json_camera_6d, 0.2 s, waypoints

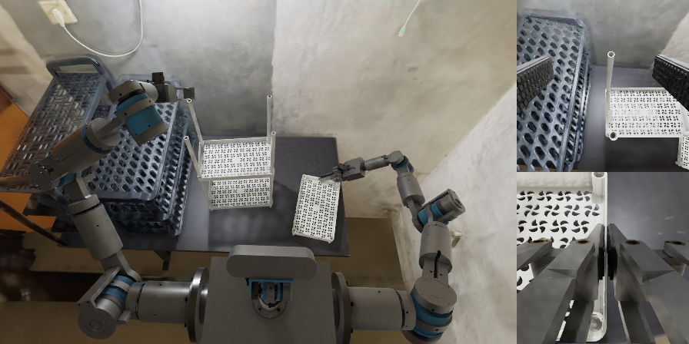R 302 30 1445, -66 24 71, 23 -84 50, 2. L -249 -223 889, -3 -23 97, 100 -6 2, 91. Camera 1318, -2 -52 -86
{"right": {"position": [0.302, 0.030, 1.445], "rotation": [-0.716, -0.493, -0.494, 0.231, -0.835, 0.499], "gripper": 0.002}, "left": {"position": [-0.249, -0.223, 0.889], "rotation": [-0.055, -0.972, -0.229, 0.998, -0.061, 0.020], "gripper": 0.091}}

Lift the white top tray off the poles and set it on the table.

{"right": {"position": [0.301, 0.033, 1.450], "rotation": [-0.709, -0.498, -0.499, 0.238, -0.835, 0.496], "gripper": 0.023}, "left": {"position": [-0.248, -0.222, 0.890], "rotation": [-0.047, -0.972, -0.231, 0.999, -0.051, 0.013], "gripper": 0.093}}
